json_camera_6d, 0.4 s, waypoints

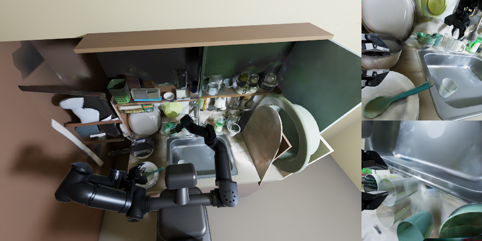R 112 76 1324, 34 37 87, -44 -75 49, 43. L -290 353 1071, 35 -24 91, 11 97 22, 35. Camera 1343, -1 -63 -78
{"right": {"position": [0.112, 0.076, 1.324], "rotation": [-0.833, 0.546, 0.091, -0.439, -0.752, 0.493], "gripper": 0.043}, "left": {"position": [-0.290, 0.353, 1.071], "rotation": [0.932, -0.021, -0.363, 0.107, 0.970, 0.217], "gripper": 0.035}}

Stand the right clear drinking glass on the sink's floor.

{"right": {"position": [0.139, 0.094, 1.371], "rotation": [-0.824, 0.560, 0.087, -0.447, -0.738, 0.506], "gripper": 0.043}, "left": {"position": [-0.289, 0.353, 1.071], "rotation": [0.931, -0.020, -0.364, 0.106, 0.970, 0.218], "gripper": 0.035}}
